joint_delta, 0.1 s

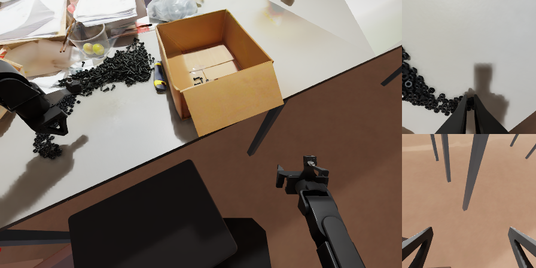R joints 22 9 -4 -95 -2 -1 18, 421 -292 -135, 82 -11 -56, -3 -99 14, 99. L joints 83 -71 -112 100 79 -6 -65, 460 397 50, -4 3 -100, -62 -78 0, 9. Torso joints 60. Base. Camera 218 24 455, 50 1 -87, 0 -100 -1

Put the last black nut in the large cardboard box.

L517520513519524525472491 B500500500
